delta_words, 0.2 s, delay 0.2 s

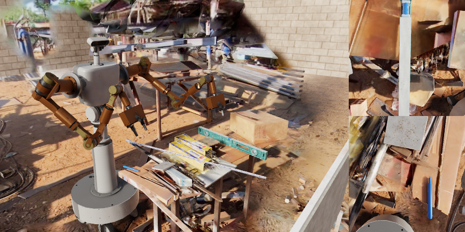R -198 620 1435, 44 87 -24, -48 1 -88, 84. L 332 664 1835, 23 94 -26, -73 -1 -68, 84. Base. Camera 850, 0 34 94, 100 0 0

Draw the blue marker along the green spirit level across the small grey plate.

R right 0 tipaway 0 L tipaway 0 B519496494
